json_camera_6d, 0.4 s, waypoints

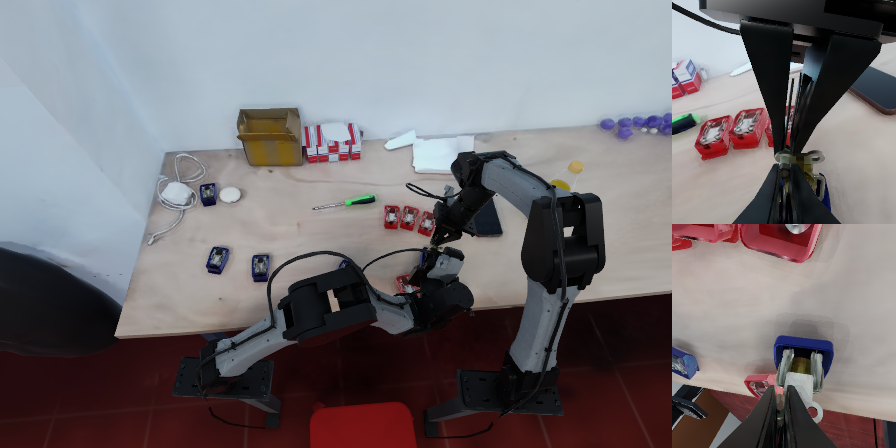R 251 42 882, -38 66 64, 91 39 14, 8. L 240 73 868, 19 -72 67, 96 28 3, 8. Camera 849, -1 -53 -85
{"right": {"position": [0.251, 0.042, 0.882], "rotation": [0.162, -0.638, 0.753, 0.910, 0.392, 0.137], "gripper": 0.008}, "left": {"position": [0.240, 0.073, 0.868], "rotation": [0.213, -0.635, -0.743, 0.958, 0.284, 0.033], "gripper": 0.008}}

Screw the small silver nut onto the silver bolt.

{"right": {"position": [0.252, 0.043, 0.883], "rotation": [0.152, -0.654, 0.741, 0.917, 0.373, 0.141], "gripper": 0.000}, "left": {"position": [0.242, 0.073, 0.868], "rotation": [0.926, -0.094, -0.365, 0.324, 0.692, 0.645], "gripper": 0.000}}
